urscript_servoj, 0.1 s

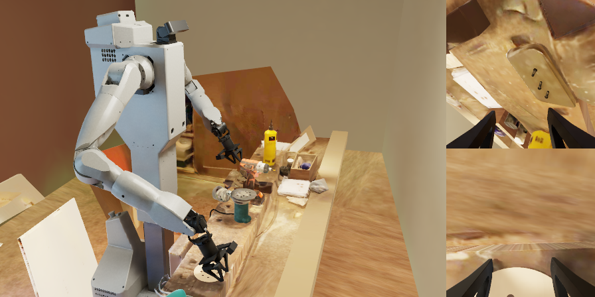R joints -3 -54 26 78 -62 -35 -5, 543 -507 14, 50 2 -87, -1 -100 -3, 56. L joints -24 63 -24 -126 -65 29 57, 333 318 114, 45 15 -88, -83 44 -35, 50. Camera 955 -1660 944, -32 88 -34, 94 34 0
servoj([-0.0500, -0.9354, 0.4454, 1.3600, -1.0793, -0.6062, -0.0847]) # right
rq_move(98) # right
servoj([-0.4160, 1.0933, -0.4202, -2.2064, -1.1324, 0.5131, 0.9929]) # left
rq_move(112) # left

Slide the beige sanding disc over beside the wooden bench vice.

servoj([0.0060, -0.9695, 0.4469, 1.4064, -1.1101, -0.5920, -0.1139]) # right
rq_move(95) # right
servoj([-0.5196, 1.0561, -0.2817, -2.3009, -0.8965, 0.5692, 0.9095]) # left
rq_move(1) # left
